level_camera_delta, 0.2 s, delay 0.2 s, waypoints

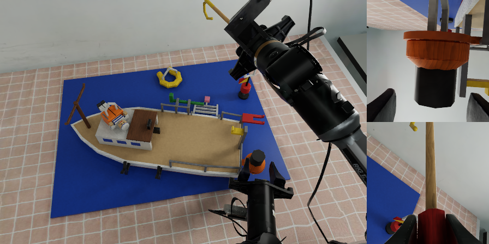R 142 393 452, -3 51 86, 68 -62 39, 21. L 192 633 271, 18 28 94, -98 1 18, 55. Camera 779, 0 84 54, 100 0 0

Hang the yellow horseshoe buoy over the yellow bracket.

R496506503500500500479 L444460499460502470501
